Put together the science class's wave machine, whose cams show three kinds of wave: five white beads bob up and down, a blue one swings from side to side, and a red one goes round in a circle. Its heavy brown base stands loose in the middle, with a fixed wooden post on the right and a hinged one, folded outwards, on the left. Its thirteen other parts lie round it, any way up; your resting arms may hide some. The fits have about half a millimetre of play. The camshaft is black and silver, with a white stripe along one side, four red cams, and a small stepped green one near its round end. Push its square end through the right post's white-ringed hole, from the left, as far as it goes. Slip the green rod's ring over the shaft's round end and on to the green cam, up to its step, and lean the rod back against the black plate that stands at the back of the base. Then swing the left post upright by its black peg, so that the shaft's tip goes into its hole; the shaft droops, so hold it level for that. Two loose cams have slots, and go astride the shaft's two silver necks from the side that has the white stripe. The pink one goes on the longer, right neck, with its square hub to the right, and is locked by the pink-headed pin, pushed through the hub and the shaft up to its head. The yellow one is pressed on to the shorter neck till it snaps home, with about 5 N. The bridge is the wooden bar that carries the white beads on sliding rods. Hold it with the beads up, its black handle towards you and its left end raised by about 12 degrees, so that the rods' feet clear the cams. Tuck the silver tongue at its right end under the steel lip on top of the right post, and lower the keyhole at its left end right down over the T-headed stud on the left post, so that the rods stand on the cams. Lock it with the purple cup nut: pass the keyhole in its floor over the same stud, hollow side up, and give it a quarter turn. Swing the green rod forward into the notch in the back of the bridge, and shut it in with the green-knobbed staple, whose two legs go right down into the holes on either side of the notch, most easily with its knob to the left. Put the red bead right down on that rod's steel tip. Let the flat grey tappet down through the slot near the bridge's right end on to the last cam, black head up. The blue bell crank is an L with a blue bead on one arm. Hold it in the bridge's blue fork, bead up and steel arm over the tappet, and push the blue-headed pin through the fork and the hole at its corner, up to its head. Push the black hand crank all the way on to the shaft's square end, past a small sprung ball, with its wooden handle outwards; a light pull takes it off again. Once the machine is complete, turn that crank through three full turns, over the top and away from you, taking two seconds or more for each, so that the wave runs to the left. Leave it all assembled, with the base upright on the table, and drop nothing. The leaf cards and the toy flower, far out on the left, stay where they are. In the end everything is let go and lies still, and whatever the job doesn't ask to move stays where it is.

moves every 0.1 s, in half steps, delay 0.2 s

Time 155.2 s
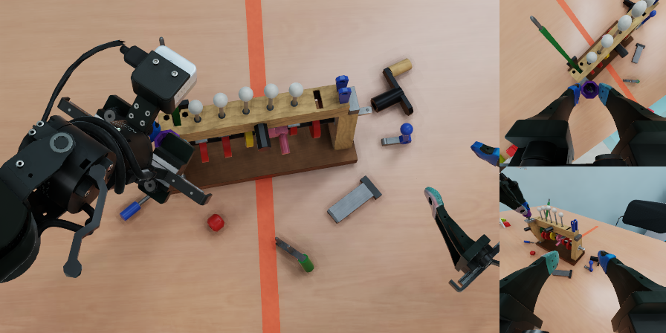C573 R551690309434509574574495567059e579649230 L480692318527587541582501443025e427637259

L500512496
L500510498
L498510498
L500510498
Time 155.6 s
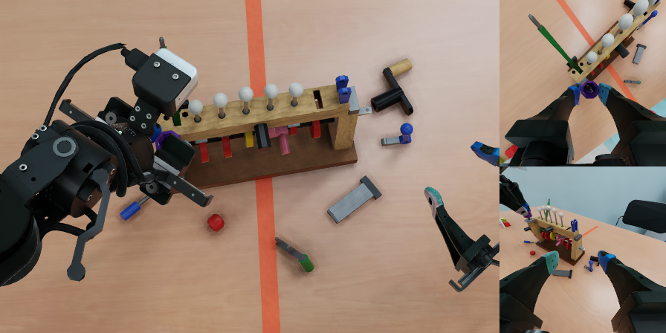C573 R551690309434509574574495567059e579649230 L480693318527586542583501444025e428637259

L500512496
L500500500
hold
L500500498
hold
L500498500
L498496502
L496500500498498502490
L496502498
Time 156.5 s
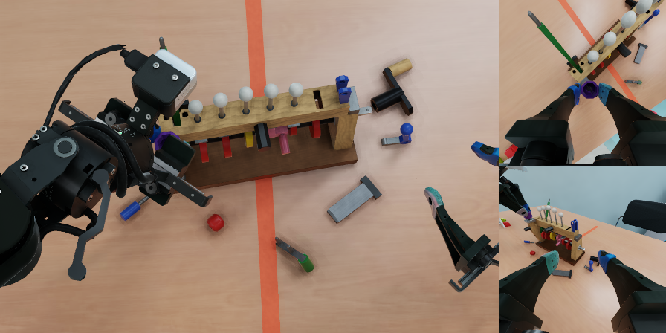C573 R551690309434509574574495567059e579649230 L480693318527587542583501444025e428637259

L496504498
L496504498
L500506498
L504506500500502500490
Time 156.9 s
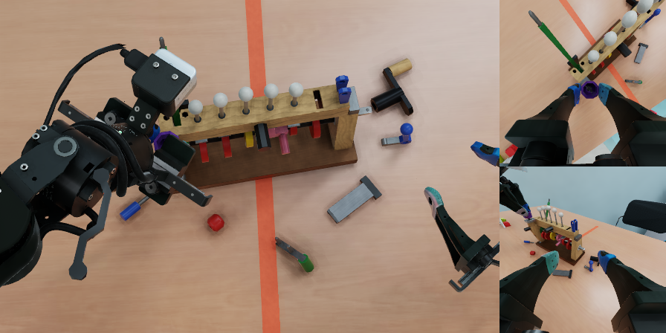C573 R551690309434509574574495567059e579649230 L479693318526587542583501444025e428637259

L502508498
L500508498
L500510498
L500510498
L496512496
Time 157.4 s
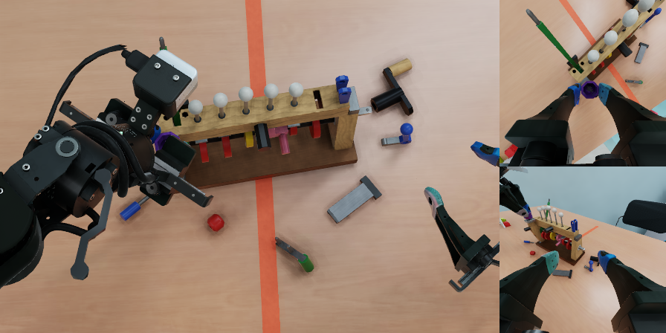C573 R551690309434509574574495567059e579649230 L480694318526587542583502444025e428638259

L494512496
L494510496
L496506496
L498506496
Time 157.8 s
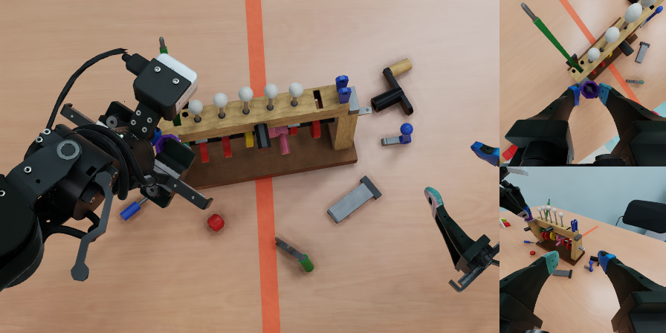C573 R551690309434509574574495567059e579649230 L480695318527587542583501444025e428638259

L498506496
L498506496
L498506496
L498506496
L498504496
L500500498500484500490
L504496502502468498490
L502496500502462498490
L502498500500464500490
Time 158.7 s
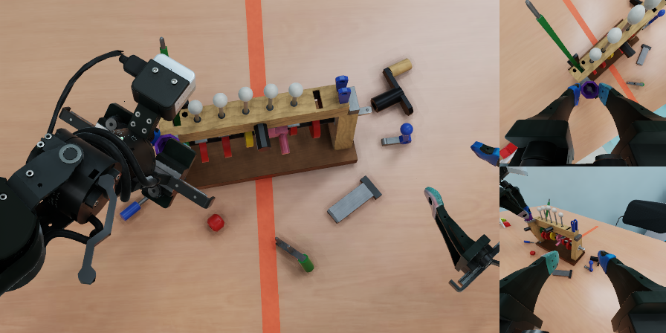C573 R551690309434509574574495567059e579649230 L479695318522586545588502453025e429639259

L502498500500464500490
L502498500500464498490
L500498500500462498490
L498500502500462500490e553564466
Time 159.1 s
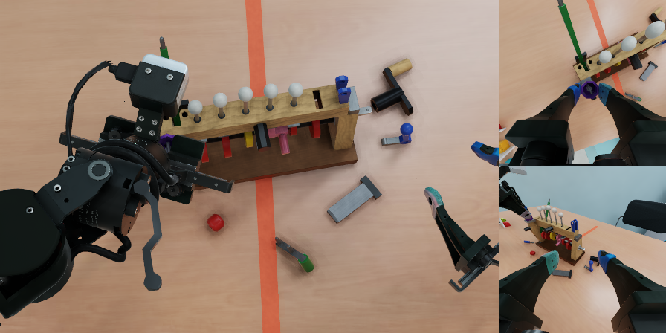C573 R551690309434509574574495567059e579649230 L479695318510586550598502478025e433644257

L500500502500462498490
L500498502500458494490
L500500500500460496490
L500498502500460496490
